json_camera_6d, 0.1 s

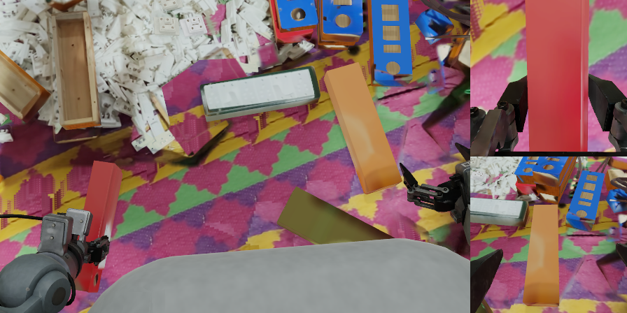R 327 -5 994, -27 -62 74, 94 -33 6, 101. L -276 156 1137, 5 -11 99, 99 14 -3, 48. Camera 1201, 0 -22 -97
{"right": {"position": [0.327, -0.005, 0.994], "rotation": [-0.203, -0.711, -0.673, 0.942, -0.330, 0.065], "gripper": 0.101}, "left": {"position": [-0.276, 0.156, 1.137], "rotation": [0.140, -0.983, -0.115, 0.989, 0.144, -0.030], "gripper": 0.048}}

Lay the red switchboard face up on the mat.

{"right": {"position": [0.295, 0.000, 0.993], "rotation": [-0.190, -0.725, -0.662, 0.942, -0.325, 0.085], "gripper": 0.101}, "left": {"position": [-0.276, 0.150, 1.121], "rotation": [0.143, -0.983, -0.117, 0.989, 0.147, -0.029], "gripper": 0.005}}
